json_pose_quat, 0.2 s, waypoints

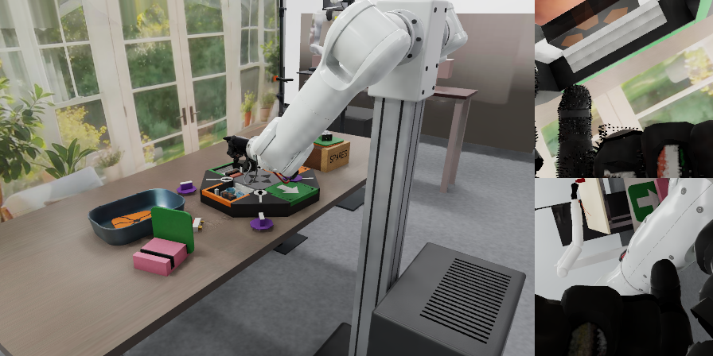R 333 -94 270, 36 54 -76, 51 -80 -33, 22, tips -7 -139 193, 4 -155 186, 0 -131 118, 8 -123 102, 20 -127 101. L 565 -65 55, 33 -25 -91, 94 -2 35, 26, tips -29 143 190, -13 166 183, -19 132 96, -3 134 89, 8 132 78. Camera -325 938 550, 56 -73 -38, -79 -61 0
{"right": {"position": [0.333, -0.094, 0.270], "rotation": [0.238, -0.913, -0.213, -0.252], "gripper": 0.022, "thumb": [-0.007, -0.139, 0.193], "index": [0.004, -0.155, 0.186], "middle": [0.000, -0.131, 0.118], "ring": [0.008, -0.123, 0.102], "little": [0.020, -0.127, 0.101]}, "left": {"position": [0.565, -0.065, 0.055], "rotation": [0.209, 0.712, 0.670, 0.037], "gripper": 0.026, "thumb": [-0.029, 0.143, 0.190], "index": [-0.013, 0.166, 0.183], "middle": [-0.019, 0.132, 0.096], "ring": [-0.003, 0.134, 0.089], "little": [0.008, 0.132, 0.078]}}

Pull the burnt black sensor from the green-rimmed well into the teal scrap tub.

{"right": {"rotation": [0.238, -0.914, -0.213, -0.252], "gripper": 0.025, "thumb": [-0.006, -0.139, 0.193]}, "left": {"position": [0.564, -0.065, 0.040], "rotation": [0.207, 0.712, 0.670, 0.036], "gripper": 0.025, "thumb": [-0.030, 0.142, 0.190]}}
